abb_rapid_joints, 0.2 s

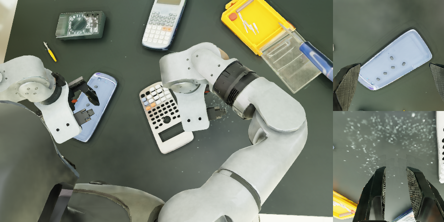R joints -66 -41 55 6 -40 -49 77, 286 -81 36, 20 2 -98, -18 98 -2, 21. L joints -96 81 -94 -26 -2 -7 -73, 214 152 90, -1 0 -100, -50 87 1, 79. Camera 10 -214 702, 32 27 -91, 9 -96 -25
T_ROB_R: MoveAbsJ [-66.1,-40.9,55.0,6.0,-40.4,-48.8,76.5], vmax, fine, tool0;
T_ROB_R: g_MoveTo 21.4;
T_ROB_L: MoveAbsJ [-96.5,80.6,-93.8,-26.2,-1.8,-6.9,-73.4], vmax, fine, tool0;
T_ROB_L: g_MoveTo 79.5;

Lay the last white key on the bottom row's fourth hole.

T_ROB_R: MoveAbsJ [-55.2,-56.8,48.1,-4.5,-39.4,-43.9,73.7], vmax, fine, tool0;
T_ROB_R: g_MoveTo 21.6;
T_ROB_L: g_MoveTo 79.9;
